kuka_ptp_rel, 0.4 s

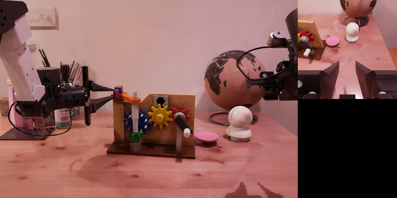R joints 11 33 35 -35 9 5, 245 -284 214, 82 1 -57, 1 -100 0, 31. L joints -7 116 51 66 55 -90, 441 104 178, 47 -88 0, 0 0 -100, 18. Camera -338 -16 350, 97 1 -23, 2 -100 0

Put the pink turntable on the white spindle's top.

R: GRIP(31.6)
L: PTP_REL {A1 -0.02, A2 0.09, A3 0.22, A4 0.10, A5 -1.26, A6 0.06}
L: GRIP(29.7)
